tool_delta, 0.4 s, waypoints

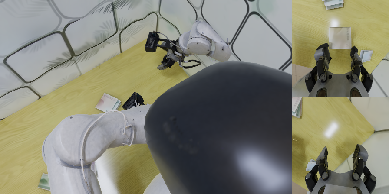R 65 952 515, -49 86 13, 25 0 97, 83. L 9 949 259, -32 91 24, 61 0 79, 63. Camera 1049, 0 94 35, 100 0 0

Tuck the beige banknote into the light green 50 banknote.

R500500500500500500501 L527495541506501487496
